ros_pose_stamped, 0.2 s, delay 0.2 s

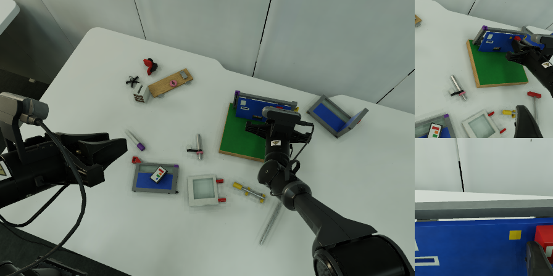R 555 -77 86, 92 8 -40, 9 -100 1, 16. L 264 188 361, 72 -41 -56, -15 -88 45, 37. Camera 164 -1 733, 38 13 -92, 31 -95 0
right_pose: {position: {x: 0.5553, y: -0.0768, z: 0.0857}, orientation: {x: -0.834, y: -0.039, z: -0.549, w: 0.022}}
right_gripper: {position: 0.0159}
left_pose: {position: {x: 0.2643, y: 0.1878, z: 0.3613}, orientation: {x: 0.883, y: 0.027, z: 0.399, w: 0.245}}
left_gripper: {position: 0.0373}

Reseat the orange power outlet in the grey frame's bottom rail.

right_pose: {position: {x: 0.5567, y: -0.0760, z: 0.0893}, orientation: {x: -0.836, y: -0.036, z: -0.547, w: 0.023}}
right_gripper: {position: 0.0000}
left_pose: {position: {x: 0.2644, y: 0.1879, z: 0.3613}, orientation: {x: 0.883, y: 0.027, z: 0.399, w: 0.245}}
left_gripper: {position: 0.0375}
